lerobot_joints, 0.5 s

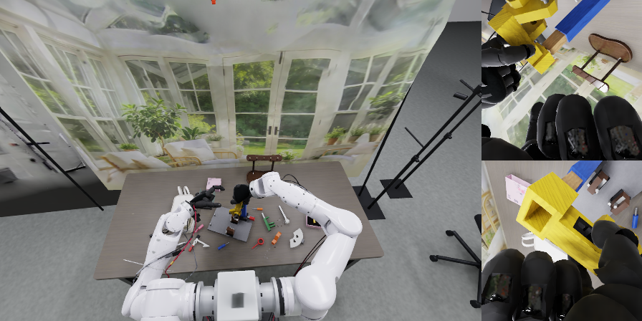R joints -11 -46 11 -99 -36 -42 24, 447 -24 297, -1 -2 -100, -36 -93 2, 22, tips -16 -132 206, -5 -158 197, -10 -118 108, 4 -116 106, 15 -113 97. L joints 85 -55 -81 -113 5 0 -31, 439 73 329, -20 -96 -19, 98 -18 -8, 73, tips -46 115 200, -27 198 196, -8 128 111, 4 125 96, 20 119 86. Camera -103 -8 1268, 65 -3 -76, -5 -100 -1
{"right_j1.pos": -11.4, "right_j2.pos": -46.2, "right_j3.pos": 11.2, "right_j4.pos": -99.5, "right_j5.pos": -36.0, "right_j6.pos": -42.4, "right_j7.pos": 23.8, "right_grip.pos": 23, "right_thumb_x.pos": -15.9, "right_thumb_y.pos": -132.5, "right_thumb_z.pos": 206.0, "right_index_x.pos": -4.8, "right_index_y.pos": -157.7, "right_index_z.pos": 197.1, "right_middle_x.pos": -9.7, "right_middle_y.pos": -117.6, "right_middle_z.pos": 108.0, "right_ring_x.pos": 4.2, "right_ring_y.pos": -115.5, "right_ring_z.pos": 106.5, "right_little_x.pos": 15.2, "right_little_y.pos": -112.7, "right_little_z.pos": 96.6, "left_j1.pos": 85.0, "left_j2.pos": -54.8, "left_j3.pos": -81.0, "left_j4.pos": -113.1, "left_j5.pos": 5.4, "left_j6.pos": 0.2, "left_j7.pos": -31.2, "left_grip.pos": 78, "left_thumb_x.pos": -46.5, "left_thumb_y.pos": 115.4, "left_thumb_z.pos": 199.9, "left_index_x.pos": -27.4, "left_index_y.pos": 197.6, "left_index_z.pos": 196.2, "left_middle_x.pos": -7.9, "left_middle_y.pos": 128.4, "left_middle_z.pos": 111.2, "left_ring_x.pos": 4.3, "left_ring_y.pos": 124.9, "left_ring_z.pos": 96.3, "left_little_x.pos": 20.3, "left_little_y.pos": 118.7, "left_little_z.pos": 86.2}

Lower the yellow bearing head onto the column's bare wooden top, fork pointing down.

{"right_j1.pos": -10.0, "right_j2.pos": -45.9, "right_j3.pos": 8.4, "right_j4.pos": -99.4, "right_j5.pos": -36.6, "right_j6.pos": -41.4, "right_j7.pos": 21.7, "right_grip.pos": 0, "right_thumb_x.pos": -16.1, "right_thumb_y.pos": -132.8, "right_thumb_z.pos": 205.8, "right_index_x.pos": -4.8, "right_index_y.pos": -157.8, "right_index_z.pos": 197.2, "right_middle_x.pos": -9.7, "right_middle_y.pos": -117.6, "right_middle_z.pos": 108.1, "right_ring_x.pos": 4.2, "right_ring_y.pos": -115.5, "right_ring_z.pos": 106.5, "right_little_x.pos": 15.1, "right_little_y.pos": -112.8, "right_little_z.pos": 96.4, "left_j1.pos": 85.0, "left_j2.pos": -54.8, "left_j3.pos": -81.0, "left_j4.pos": -113.1, "left_j5.pos": 5.4, "left_j6.pos": 0.2, "left_j7.pos": -31.2, "left_grip.pos": 81, "left_thumb_x.pos": -46.0, "left_thumb_y.pos": 115.7, "left_thumb_z.pos": 200.0, "left_index_x.pos": -27.0, "left_index_y.pos": 197.1, "left_index_z.pos": 196.2, "left_middle_x.pos": -8.0, "left_middle_y.pos": 128.5, "left_middle_z.pos": 111.1, "left_ring_x.pos": 4.3, "left_ring_y.pos": 124.9, "left_ring_z.pos": 96.3, "left_little_x.pos": 20.3, "left_little_y.pos": 118.7, "left_little_z.pos": 86.2}
